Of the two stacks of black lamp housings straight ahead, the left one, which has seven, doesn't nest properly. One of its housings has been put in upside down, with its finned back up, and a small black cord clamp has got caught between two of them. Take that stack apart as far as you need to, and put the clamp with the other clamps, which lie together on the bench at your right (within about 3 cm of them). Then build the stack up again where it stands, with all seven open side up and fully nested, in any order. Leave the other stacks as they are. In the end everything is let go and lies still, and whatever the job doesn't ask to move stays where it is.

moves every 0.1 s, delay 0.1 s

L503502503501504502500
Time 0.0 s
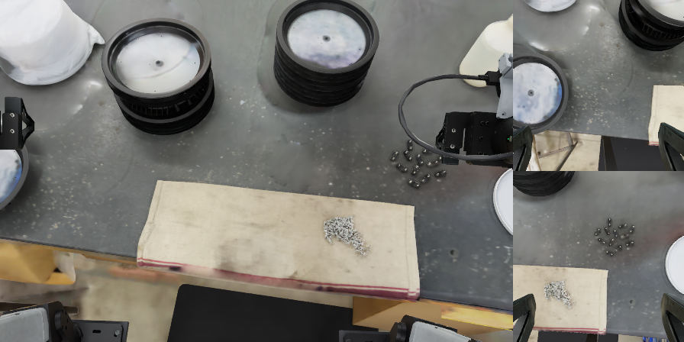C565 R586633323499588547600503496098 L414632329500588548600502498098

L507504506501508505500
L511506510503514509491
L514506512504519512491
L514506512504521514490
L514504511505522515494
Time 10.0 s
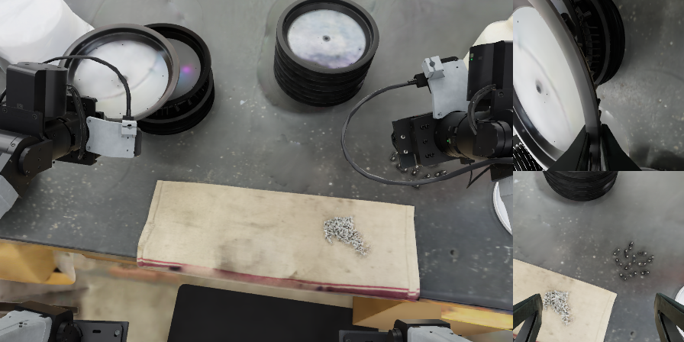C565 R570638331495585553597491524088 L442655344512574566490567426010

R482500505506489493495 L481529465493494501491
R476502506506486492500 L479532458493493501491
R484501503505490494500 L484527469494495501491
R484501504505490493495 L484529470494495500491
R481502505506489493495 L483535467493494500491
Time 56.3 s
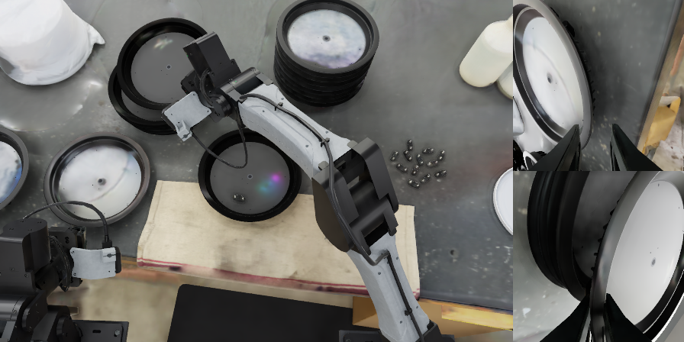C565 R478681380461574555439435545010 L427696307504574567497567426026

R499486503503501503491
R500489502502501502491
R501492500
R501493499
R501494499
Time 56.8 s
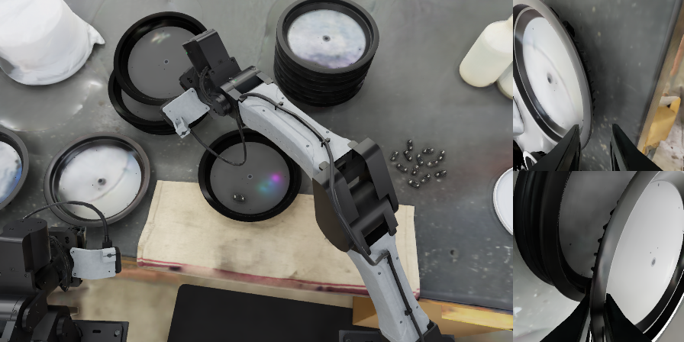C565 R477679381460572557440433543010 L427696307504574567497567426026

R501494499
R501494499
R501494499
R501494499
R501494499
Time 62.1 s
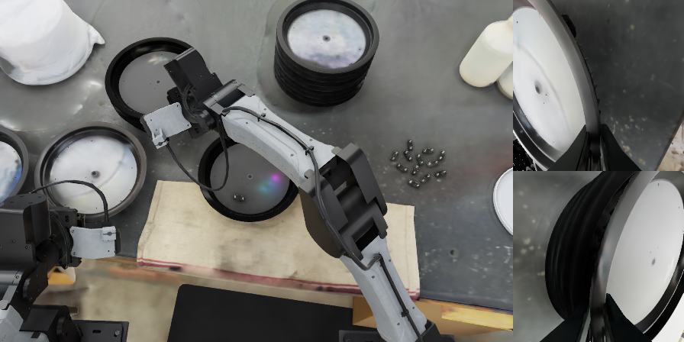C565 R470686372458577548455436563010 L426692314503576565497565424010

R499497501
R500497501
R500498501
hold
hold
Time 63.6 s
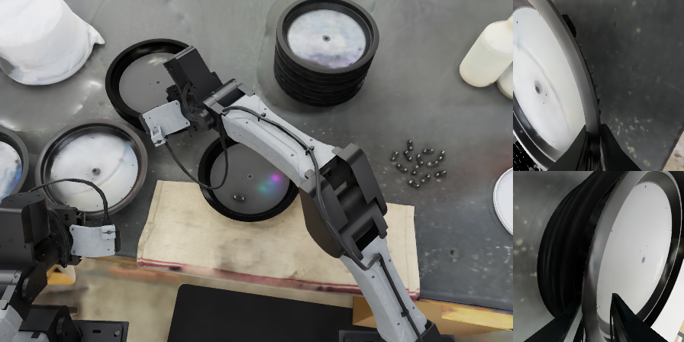C565 R469684373457575550457434562022 L427692315504575566497566425010

R503508496
R507502493498500498511
R510495489498500498511
R517486481497502500517
R524480474495503501512
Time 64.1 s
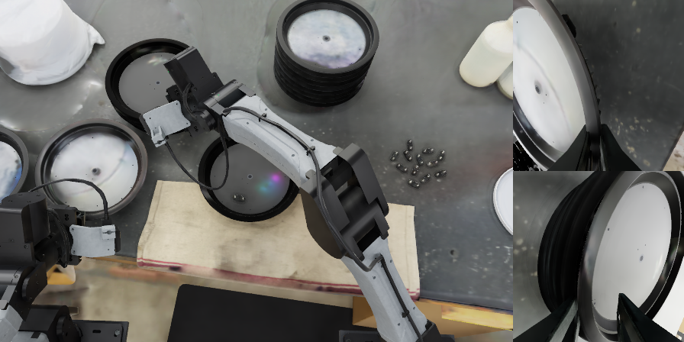C565 R470684371457576550457435562035 L427692315504575566497566425010

R525485471490507505500
R524493470485510509500
R524505469481512511496
R525512469479514512500
R527512470479515512495 L500485500
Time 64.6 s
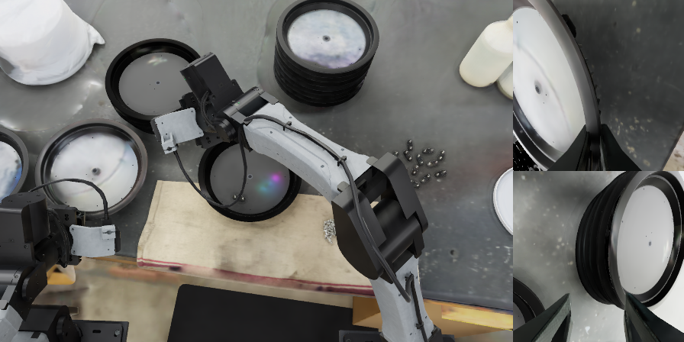C565 R478679360455577544468440573041 L427692315504575566497566425010

R526509470479515513500 L500470500
R523506472480514512500 L505463514
R521507474482512511500 L510465527502501500491
R518508476484510509500 L512474530500501499491
R518510476484509508500 L513486530497501499491
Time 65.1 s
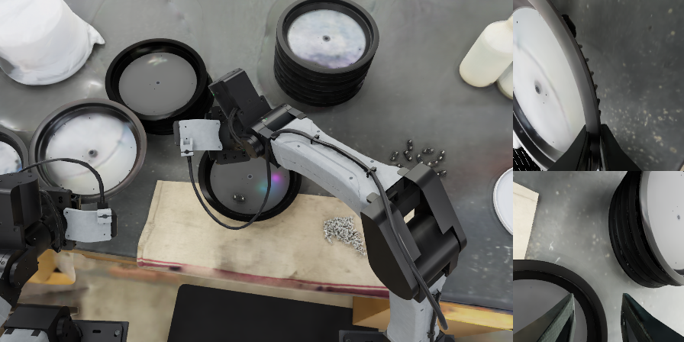C565 R486681351450579536490453588037 L428680320505574567495567426010

R518511476485509508500 L514490533
R519511477485509508500 L515489536499501499491
R519511476485509507494 L516489537
R519512476485509507494 L516491538500501499491
R519512476486509507500 L517492537
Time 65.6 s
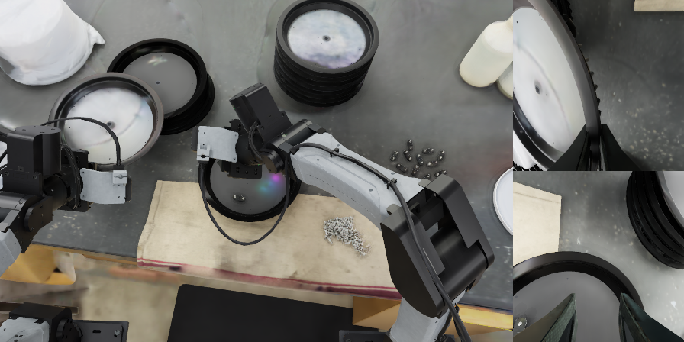C565 R492684343446578531504466594033 L435676335508577564493564424010

R519513476486509507500 L517493537499501499491
R519514475485508507500 L518493538499501499491
R519514475485508507500 L518492538499501499491
R519514476486508507500 L518492535500501499491
R517513477487507506500 L516493531500501499491
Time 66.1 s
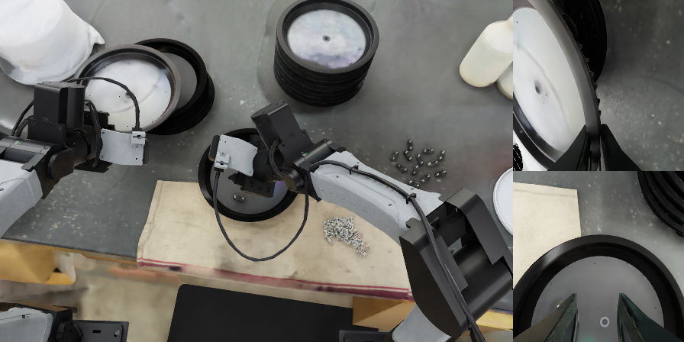C565 R498687336441576527517479596032 L442674351511577562490563423010

R515512479488506505500 L514495525499501499491
R513511482489505504500 L513496521
R511509485491504503500 L512497514499501499491
R510509486492503503495 L511499510
R509509487493503503495 L509500508
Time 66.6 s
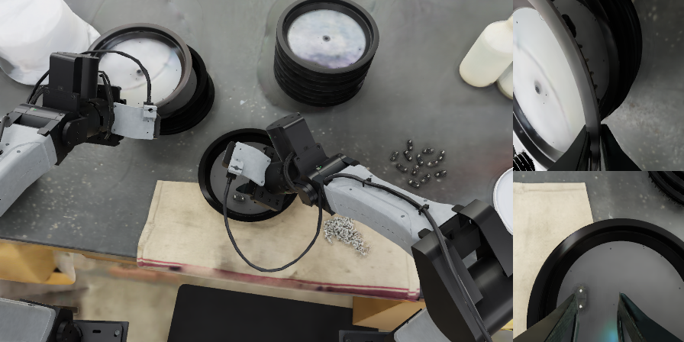C565 R501689331438575524525490596031 L446671362512577563489564424010

R510509487493502502500 L509501507498501499491
R510509487493502501500 L509501506
R509509488493502501500 L510501506
R509509488493502502500 L510500506
R509509489494502501500 L510501504498501498491
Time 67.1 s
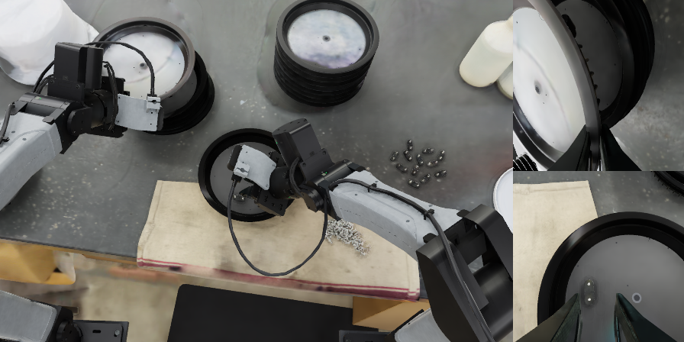C565 R503690328436574523528494596028 L447671365513577563489564424010

R508508490495501501500 L508501501
R506507491496501500500 L507502499
R506507492496501500500 L507502499
R506507492496500500500 L506502499
R506507492496500500500 L506502499
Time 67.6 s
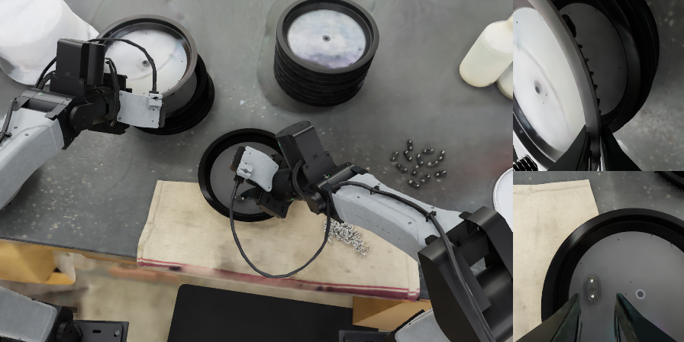C565 R503690328436573523529496596028 L448671366513577563489564424010

R506507492496500500500 L505502499
R504505494 L504501499
R502503496 L502500499
R501501498
R501501498
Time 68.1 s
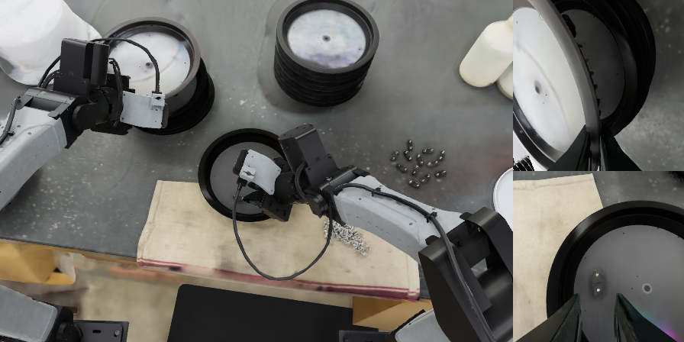C565 R505692326435573521529499596028 L449671366514578561490563423010

hold
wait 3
R494509502
R487516504499500499500
R483524505
R482531504498500497500
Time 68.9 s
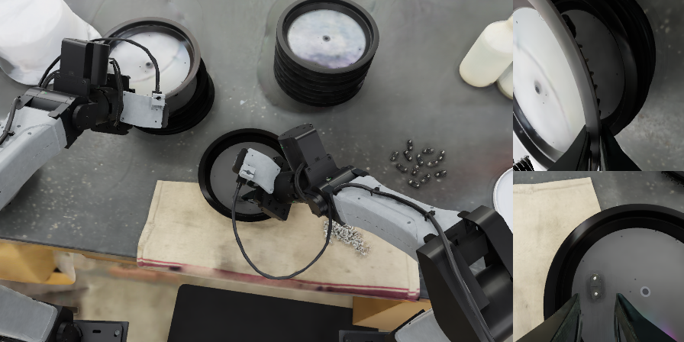C565 R504693327435573521530499595028 L449671366514578561490563423010

R484525504499500497500
R488521504
R491517505
R491517504
R493514502
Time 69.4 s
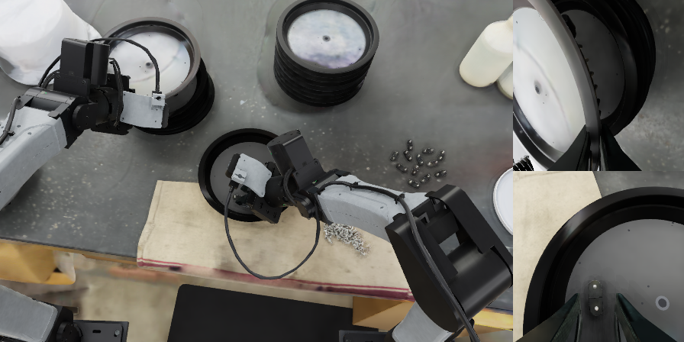C565 R501700328435574520530501595028 L449671366514578561490563423010

R494512500
R495510499
R495510500
R495510499501499498495
R495510499501499498495
R497508499500499498492
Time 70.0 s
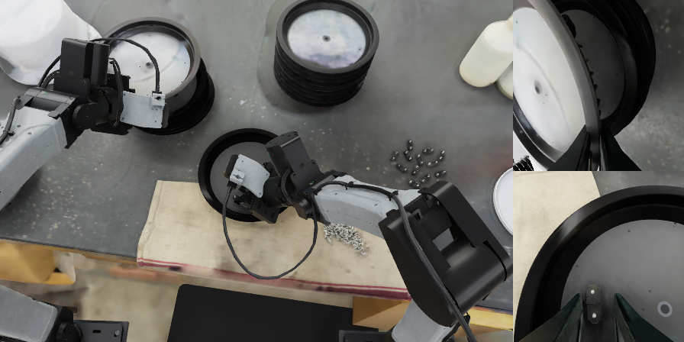C565 R500702328435573520530500595024 L449671366514578561490563423010

R499508499499500497492
R500507500499500498492
R501507501500501498493
R502506501500501498494
R503506501500501497495
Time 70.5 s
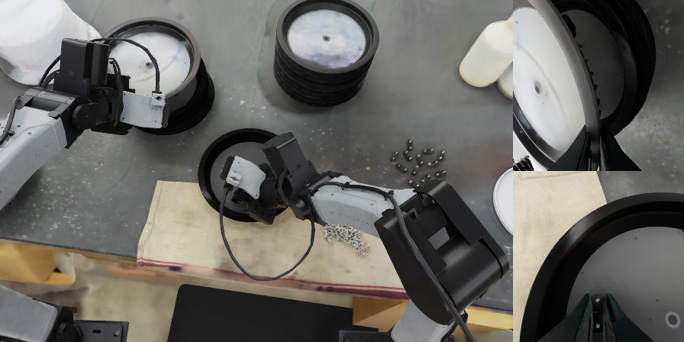C565 R498702328434573519528500596011 L449671366514578561490563423010

R504506501499501497495
R504506502500501497495
R504506502500501497495
R504497502500501497506
R504488502
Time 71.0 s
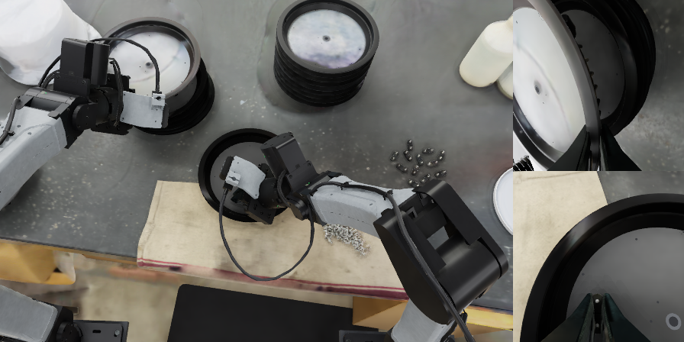C565 R498702328434573519528501596009 L449671366514578561490563423010

R508478501
R512470500
R518465499503501502500
R519461500505500504500
R514464503506499506500
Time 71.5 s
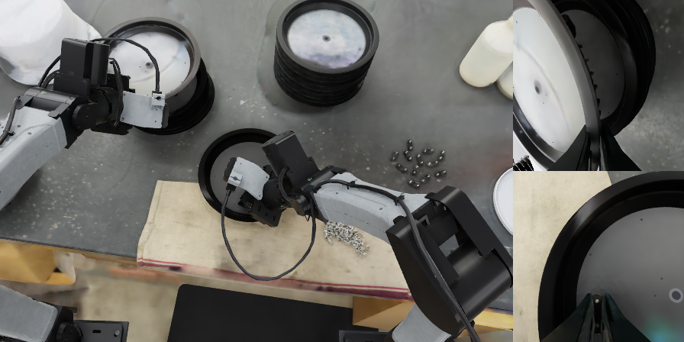C565 R502700325440579516530504595009 L449671366514578561490563423010

R507473502506498506500
R502481500504498505500
R502483499503498505500
R501482499503498505500
R501482499503498505500
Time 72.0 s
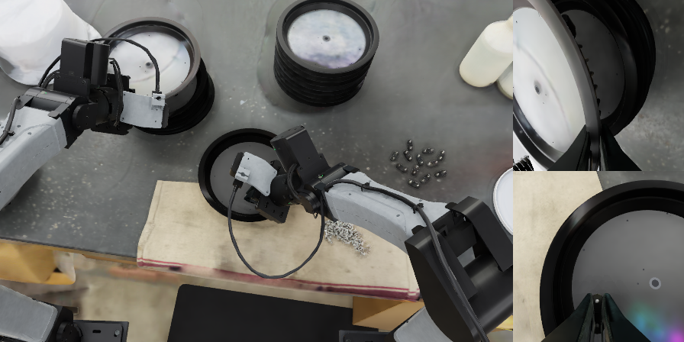C565 R505696326440578519531501595009 L449671366514578561490563423010

R500484499502498505500
R500490499501499504500
R500496498
hold
hold
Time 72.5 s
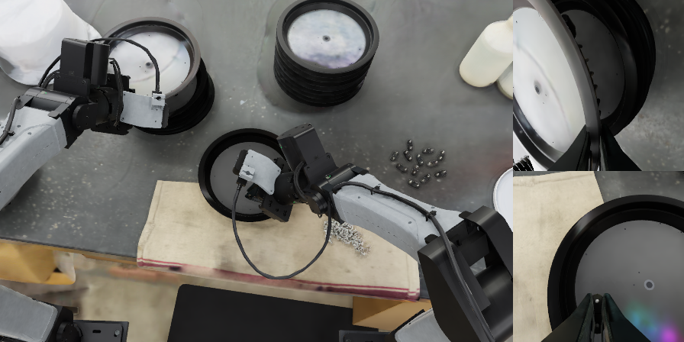C565 R505692326437575519530500596009 L449671366514578561490563423010

hold
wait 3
R509499502500505500500 L503513502499501501491
R518499503501511500500 L506526505
R529497506501518500500 L505532504
R535497508500523499500 L501539497495500501491
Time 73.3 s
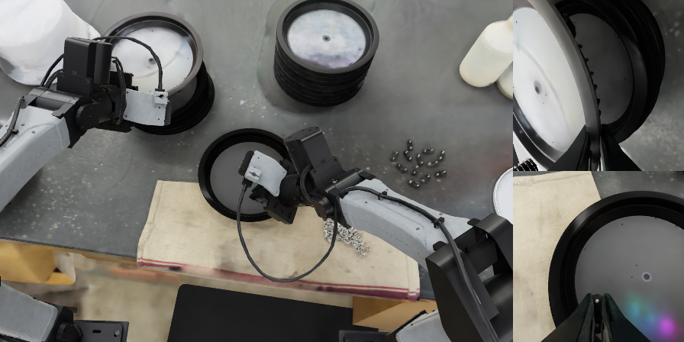C565 R508691325437574523534500594009 L451671369516575564489566425010

R539498509499527499500 L497536491493499502491
R540499510499528499500 L497527492495499501491
R542500511499529499500 L497519493496499501491
R542501512499529499500 L497517493497499501491
R543501512499529499500 L497517493496499501491
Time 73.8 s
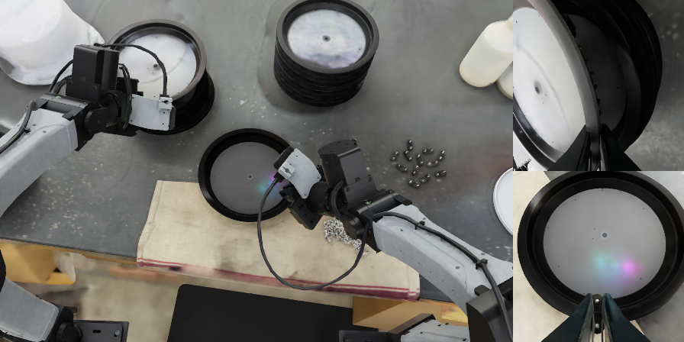C565 R523689326446573542561500579009 L451676369515576563489564424010

R543502513499529499500 L497517493496499501491
R543502514499529499500 L498514494497500501491
R544503514499529499500 L498511496
R544503515499530499500 L499506498
R545504516500530499500
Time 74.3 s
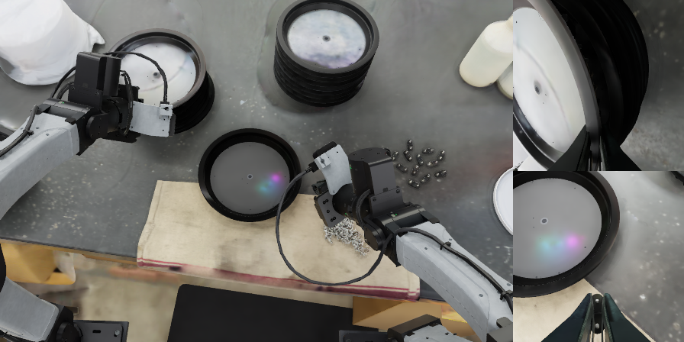C565 R539689330462573557584501555009 L451680367515578560488562422010

R545505517500529499500
R546506517499529499500
R546506517499529499500
R545506516499529499500
R546509516498529499500
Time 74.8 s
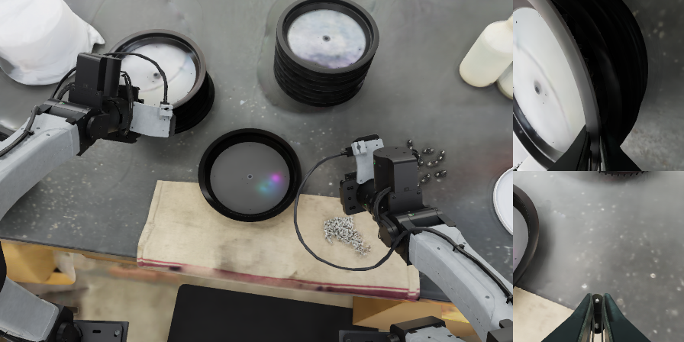C565 R556689336483572567597501523009 L451680367515578560488562422010

R546509516498530499500
R546507517499530499500
R546503520500530499500
R546501522502530498500
R544499525503528498500
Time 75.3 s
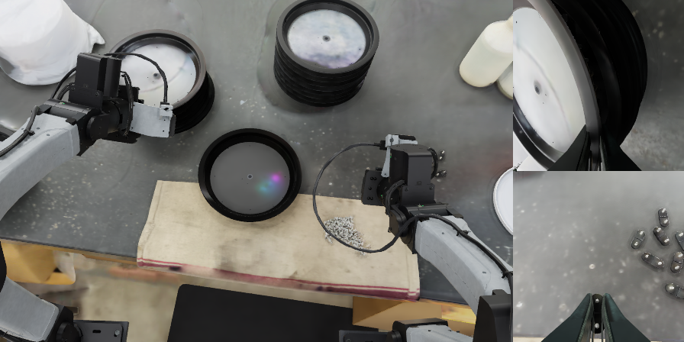C565 R573694339506575566599501489009 L451681367515578560488562422010

R533497520503522498500
R523504516502516498500
R516509514503511498500
R514514512502509498500
R513516507500508498500
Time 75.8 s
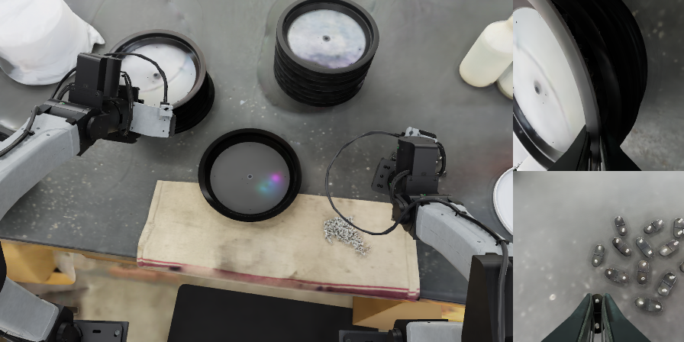C565 R582697344519573565595502470009 L451681367515578560488562422010

R511518502498507498500
R509518499497506498500
R508518498497505498500
R507518497497505498500
R507518497497505498500
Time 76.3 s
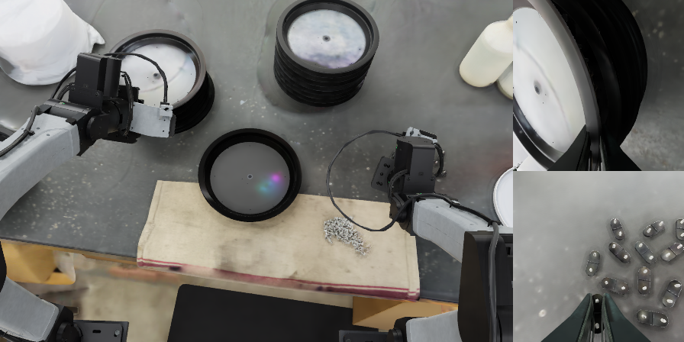C565 R583700346521572566594502467009 L451681367515578560488562422010

R506518496497504498500
R506516496497504498500
R506513496497504498500
R506510497498504498500
R506509498498504498500
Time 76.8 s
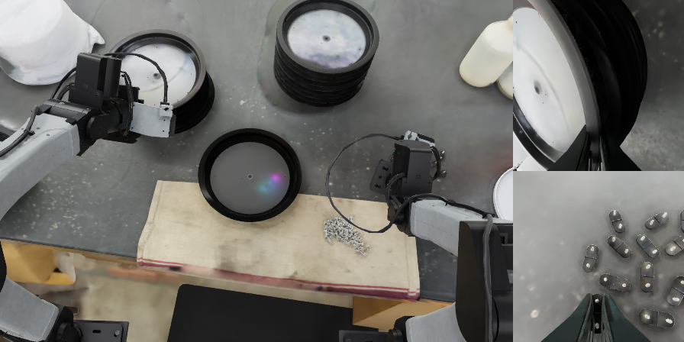C565 R583703346522572565594502466009 L451681367515578560488562422010

R506509497497504498500
R505507498498503499500
R503503499
R502501500
hold
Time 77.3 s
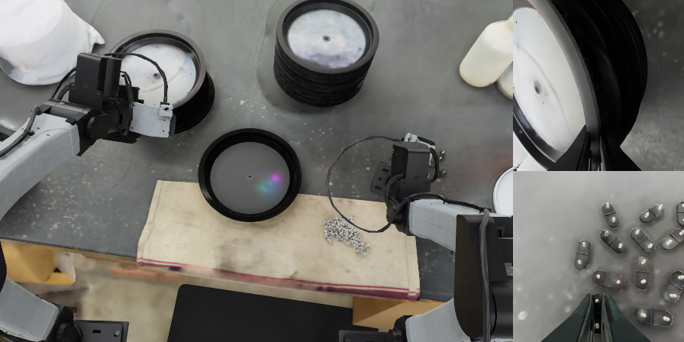C565 R585705345524573563593501463009 L451681367515578560488562422010

hold
hold
hold
R500500501500500500514 L500503500
R499500500500500500509 L500506500
R499490499 L500506500499500500514
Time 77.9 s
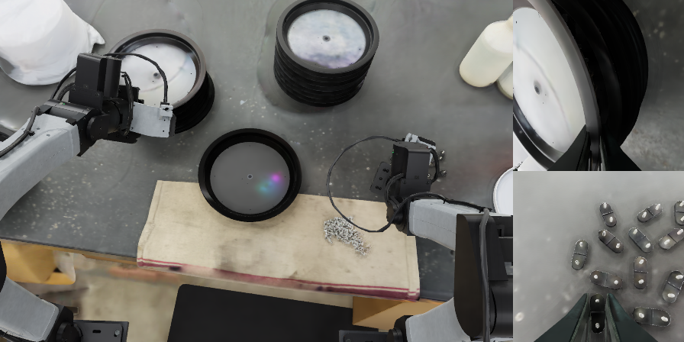C565 R585706345525574563593500463017 L451681367515578561488562423010

R498479498 L500505499499500500512
R497463497 L500500496498500500519
R495449501505499499500 L499497492498500500510
R495442509508498499500 L498494490498500500505
R489447508509492496500 L495485482498500500514
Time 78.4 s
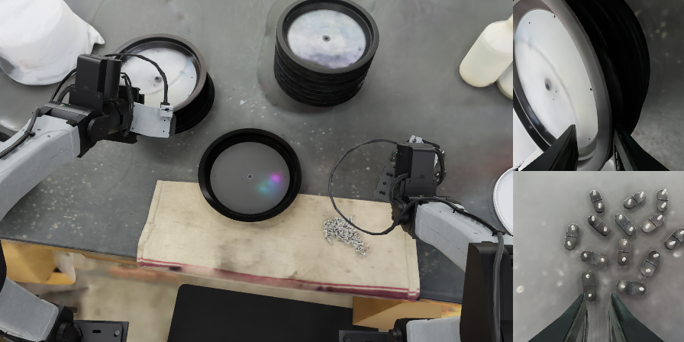C565 R585700339526577558593498462019 L451681367515577561488563423030

R481456503508485492500 L493477475499500500514
R477469500506480489500 L487474469499500500523
R478480497505479488500 L482478465499500500517
R482493494502481488500 L481487467497500500507
R482498492501481488500 L479490467496501500516
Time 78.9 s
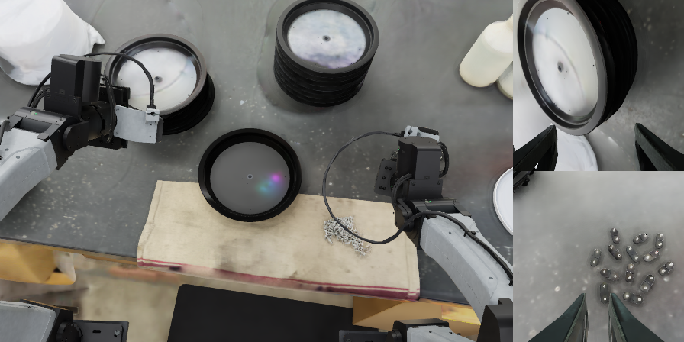C565 R580688340522570568597493476019 L447669358514576563489565425060

R481496492502481488500 L479491465496501500516
R481495493502482489500 L481491467497502499508
R480495493502480489500 L482488466497502499515
R479496492502479488500 L482489465496502499515
R480496492502481490500 L486493471497502499507
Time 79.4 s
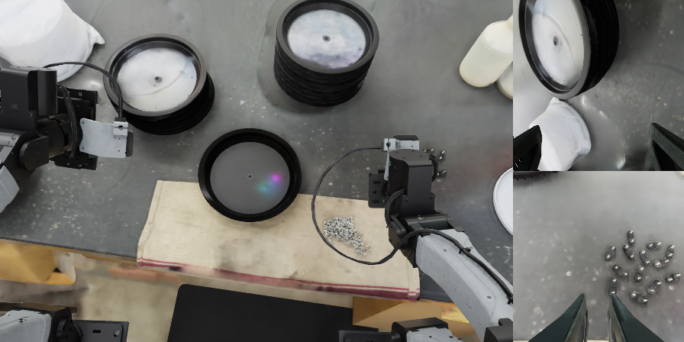C565 R575689337517567572598480495019 L437662347513577563489564424087

R477496492502479489500 L489494475498503499508
R475496491503476488500 L490498475496503498508
R472497490503474486500 L494503481495503498500
R471497489503472486500 L500504489496503498500
R471498489502472485504 L503507493496502498500
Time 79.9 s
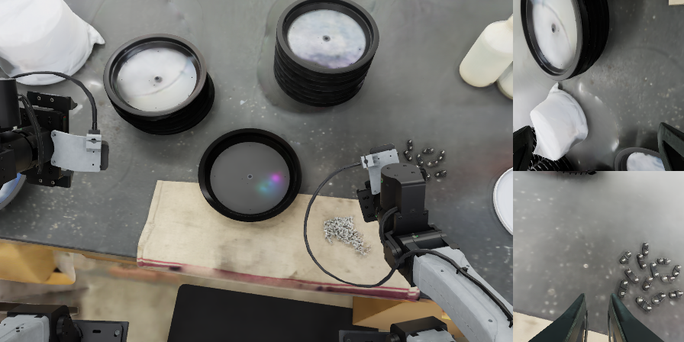C565 R569688334510563577592465517019 L431657339513576564489565425097

R471498488502472485500 L503507493496501498500
R470498489503472485500 L502507493496501498500
R470497488503471486500 L502507493496501499500
R470498488503471486500 L501506495497501499500
R470498487503471486500 L501505497
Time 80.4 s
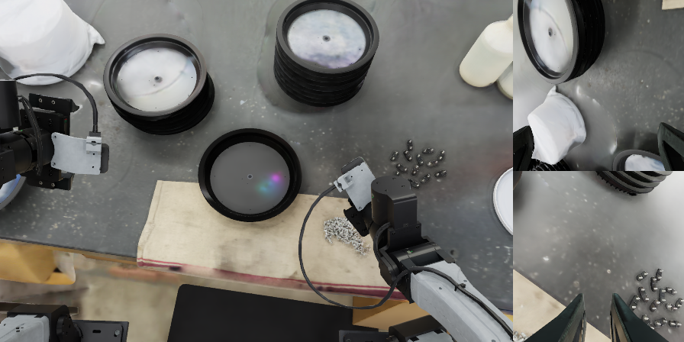C565 R561689330498562579576449542022 L431657338515577562488564424097

R470500486503471485500 L500504497
R470499486503471485500 L500503498
R470499486503471486500
R471500485502472486500
R471501483502472485500
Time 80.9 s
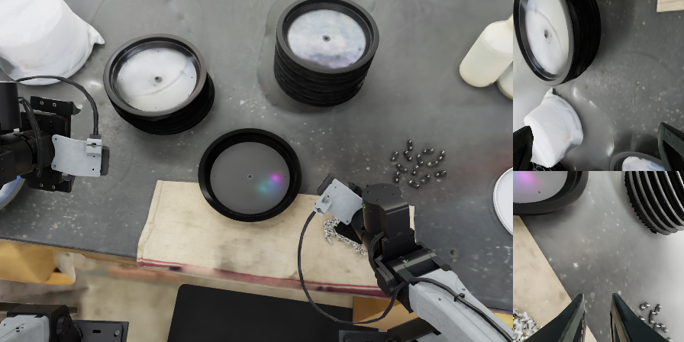C565 R552688327485561578550437559022 L432658338515578561488562423097

R471501483502471485500
R471499485503471486505
R471498485503471486505
R470496485504471487500
R470494486504471487500
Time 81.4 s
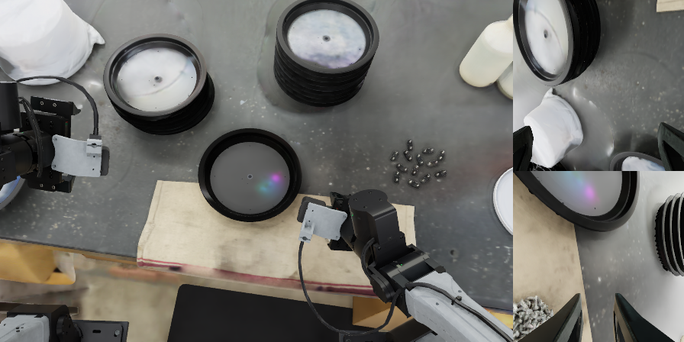C565 R544691322474566571517431570026 L432659337515578561488562423097

R469493488504471487500
R468490490505471488500
R467488491506471488500
R468488490505471488500
R468490491505472489500
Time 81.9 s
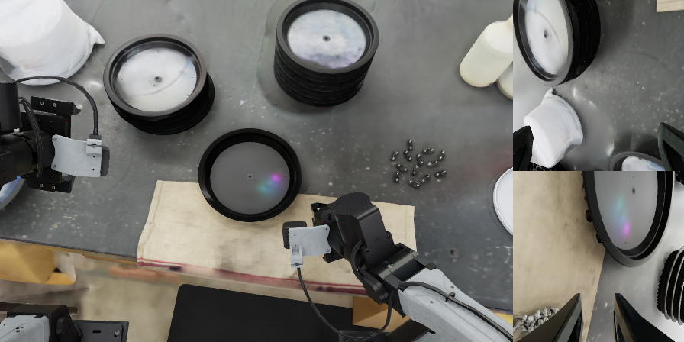C565 R537693317467571562482431570026 L432659337515578561488562423097

R468491494505474491500
R473492496504479494500
R478494500503485497500
R481494502503489499500
R481494504503491501500
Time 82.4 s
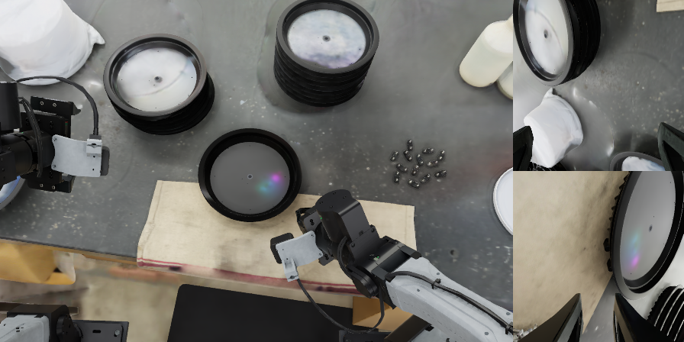C565 R531695316464575555459434563026 L432659337515578561488562423097

R481493504503493502500
R481493504503493503500
R482494504502493503500
R483495503502494502500
R485493502502494502500
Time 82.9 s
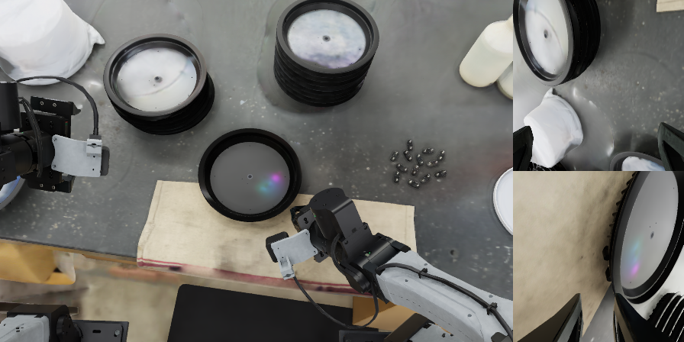C565 R529697317463575555457433561026 L432659337515578561488562423097

R486490501502494502500
R486489501502495502500
R486489501502495503500
R487489501502495503500
R487488501502495503500
R488490501502495502500
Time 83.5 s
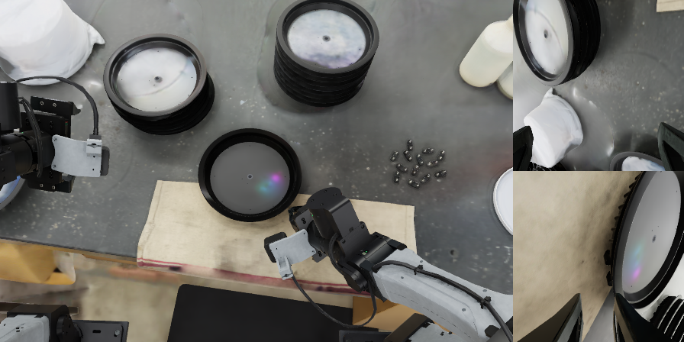C565 R527698318462575555456433560026 L432659337515578561488562423097

R492493500501497502500
R496497499
R498499500
R499499500
hold
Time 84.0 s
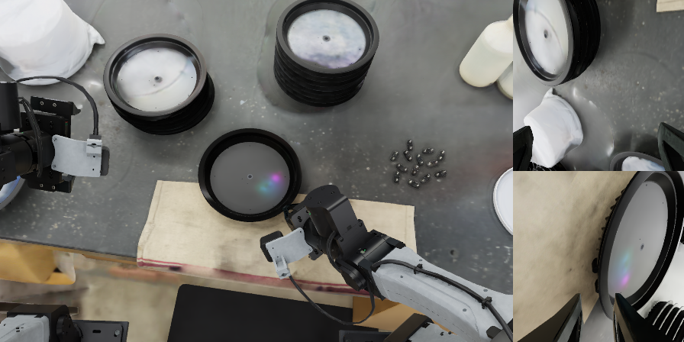C565 R525696318459573554455432558026 L432659337515578561488562423097

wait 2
R495503506
R490507512499499500500
R489512513
R492515510
R496514508
